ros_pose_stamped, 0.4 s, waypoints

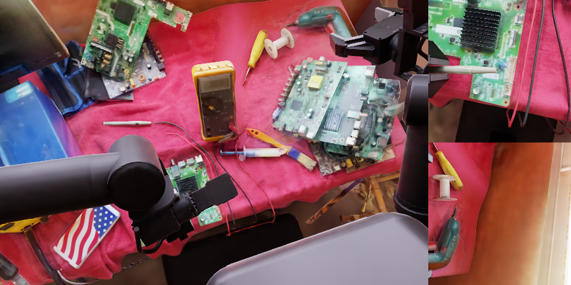R 467 -329 178, 81 22 -55, 27 -96 0, 107. L 194 119 30, 1 0 -100, -98 -20 -1, 10. Camera 149 50 776, 25 -7 -97, -28 -96 0
right_pose: {position: {x: 0.4670, y: -0.3292, z: 0.1782}, orientation: {x: -0.872, y: -0.118, z: -0.470, w: 0.064}}
right_gripper: {position: 0.1066}
left_pose: {position: {x: 0.1942, y: 0.1189, z: 0.0297}, orientation: {x: -0.774, y: 0.633, z: -0.005, w: 0.005}}
left_gripper: {position: 0.0104}

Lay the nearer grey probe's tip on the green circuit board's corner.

left_pose: {position: {x: 0.1914, y: 0.1172, z: 0.0205}, orientation: {x: -0.775, y: 0.632, z: -0.002, w: 0.001}}
left_gripper: {position: 0.0000}
